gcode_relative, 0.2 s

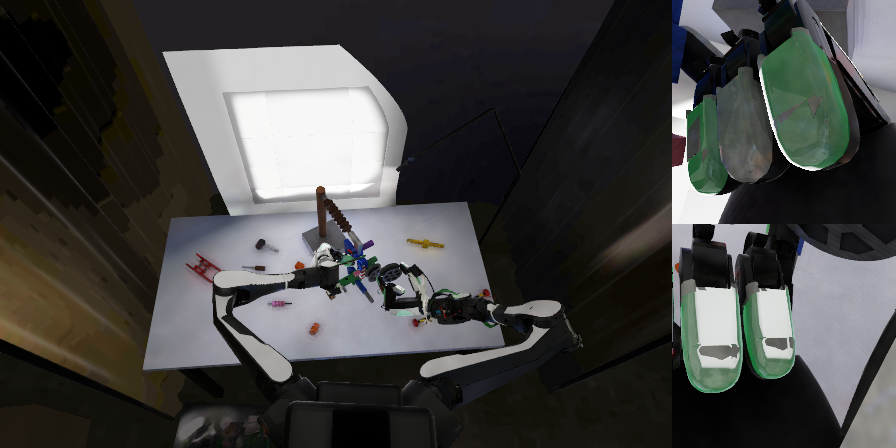R 373 -115 202, 90 12 -42, 35 -79 51, 64, tips 42 120 77, 48 30 83, 24 79 11, 36 79 -5, 51 78 -21. L 454 17 136, 47 -77 -42, 56 64 -53, 20, tips 23 -97 66, 22 -49 70, 16 -78 7, 32 -76 -5, 50 -74 -17. Camera -192 45 1306, 56 2 -83, 3 -100 0

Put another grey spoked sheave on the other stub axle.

T1 G91 G1 X-11.6 Y20.4 Z-7.7 A1.7 B-0.9 C3.8 S50.6
T2 G91 G1 X0.0 Y0.0 Z0.0 A0.0 B0.0 C0.0 S4.1
